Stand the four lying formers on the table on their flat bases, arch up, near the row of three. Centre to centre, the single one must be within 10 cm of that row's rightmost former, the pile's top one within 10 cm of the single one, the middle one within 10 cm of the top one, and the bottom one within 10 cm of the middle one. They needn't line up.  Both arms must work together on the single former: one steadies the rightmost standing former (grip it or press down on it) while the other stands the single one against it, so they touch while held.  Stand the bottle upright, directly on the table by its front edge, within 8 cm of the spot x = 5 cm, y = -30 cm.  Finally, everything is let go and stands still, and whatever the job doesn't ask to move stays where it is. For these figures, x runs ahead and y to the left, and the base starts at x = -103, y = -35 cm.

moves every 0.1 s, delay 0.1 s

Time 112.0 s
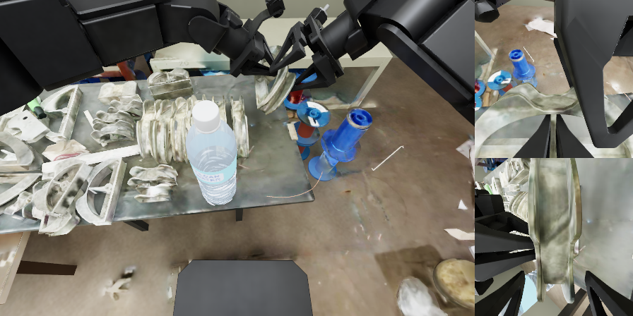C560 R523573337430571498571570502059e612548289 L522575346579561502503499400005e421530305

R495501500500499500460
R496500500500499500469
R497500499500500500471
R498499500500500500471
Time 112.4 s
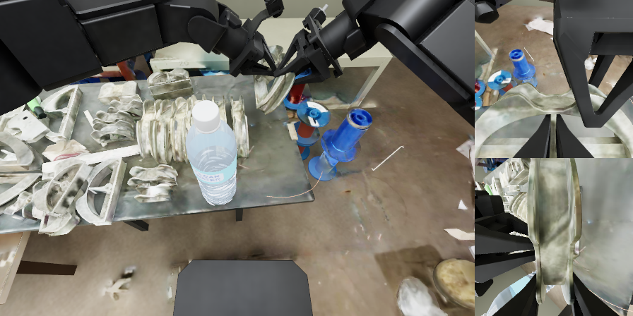C560 R522573337430571498571570502030e612549289 L522575346579561502503499400005e421530305

R497499499500499500471
R498499499
R498499499
R498499499
R498499499
R498500499
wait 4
L500499500500500499514
L500500500500500499514
L500500500500500500512
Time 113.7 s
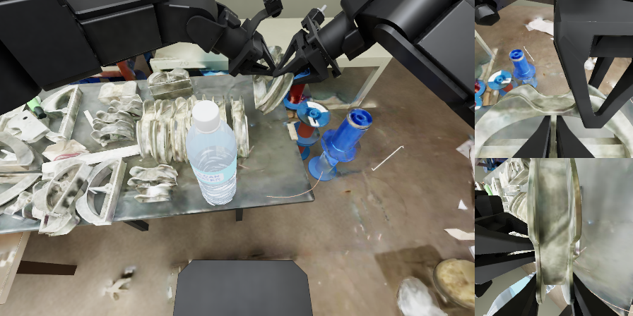C560 R522573337430572498572570502030e611549289 L521574346579561502503499400010e420530305

R501498500
R501498500
R501497500
R501497500
R501498500 L494496499
L489491499
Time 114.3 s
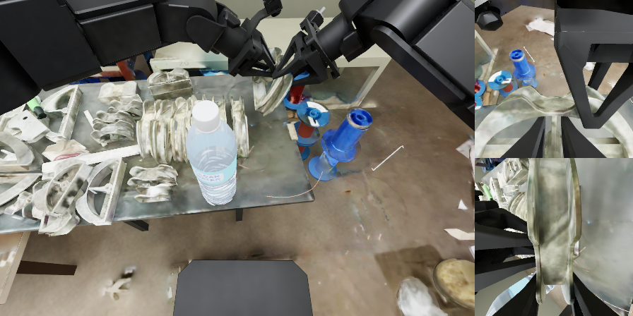C560 R521574337431572498572570501030e611549289 L521574346579561502503499400016e420529305

R501498500501500499490 L478484499
R501499500501500497490 L467479501
R501498501501500496490 L467484503
R499495500502500493490 L465493503500499501512
